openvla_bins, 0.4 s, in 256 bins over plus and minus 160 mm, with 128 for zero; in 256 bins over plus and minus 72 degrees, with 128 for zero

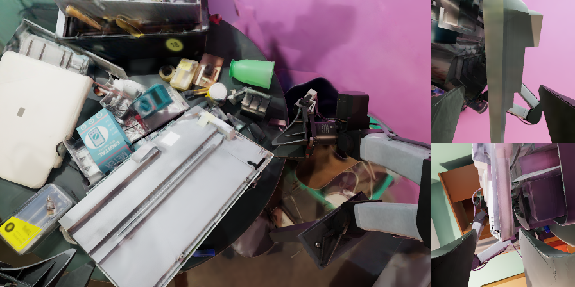R 149 7 677, -99 1 16, 14 54 83, 50. L -266 227 537, 33 -78 53, -6 -58 -81, 87. Camera 764, 1 -33 -94

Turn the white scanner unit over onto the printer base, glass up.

107 139 121 128 125 118 142 139 110 138 128 133 141 255
